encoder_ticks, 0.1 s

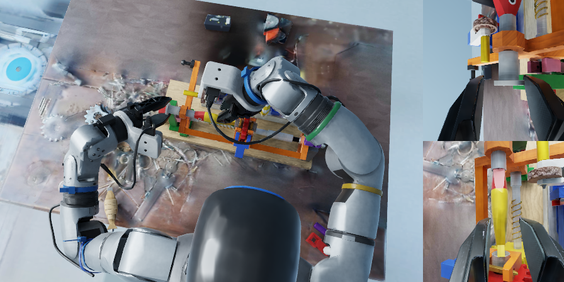R joints -106 -23 65 26 54 63 58, 288 74 149, -11 50 -86, 99 -6 -16, 26. L joints -2 49 27 -12 8 -31 -61, 284 186 133, 68 -63 -37, -47 2 -88, 34. Camera -1 41 859, 31 6 -95, 19 -98 0
842,1788,2785,2348,2658,2770,2707,26,2021,2608,2352,1915,2135,1698,1355,34

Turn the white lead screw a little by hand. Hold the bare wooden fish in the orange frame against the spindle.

884,1694,2705,2235,2708,2773,2644,25,2089,2633,2427,1907,2071,1675,1324,35
